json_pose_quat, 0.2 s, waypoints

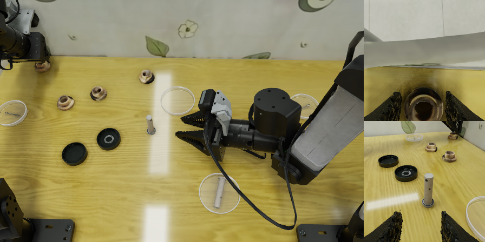R 212 5 70, 25 94 -24, 97 -26 -1, 37. L 453 400 34, 51 0 -86, 2 -100 1, 42. Camera -86 1 564, 54 2 -84, 2 -100 0
{"right": {"position": [0.212, 0.005, 0.070], "rotation": [0.379, -0.626, -0.475, -0.488], "gripper": 0.037}, "left": {"position": [0.453, 0.400, 0.034], "rotation": [0.001, 0.964, 0.011, 0.265], "gripper": 0.042}}

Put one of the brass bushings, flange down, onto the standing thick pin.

{"right": {"rotation": [0.379, -0.626, -0.475, -0.489]}, "left": {"position": [0.444, 0.399, 0.025], "rotation": [-0.003, 0.967, 0.013, 0.254], "gripper": 0.043}}
